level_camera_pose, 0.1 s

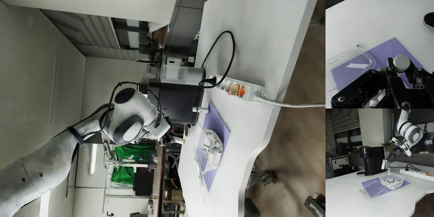R -721 137 350, -81 58 -1, 7 12 99, 23. Camera 310, -81 10 57, 13 99 0
R320534337419558499507512599023

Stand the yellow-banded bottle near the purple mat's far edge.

R301539348423563500509512599000
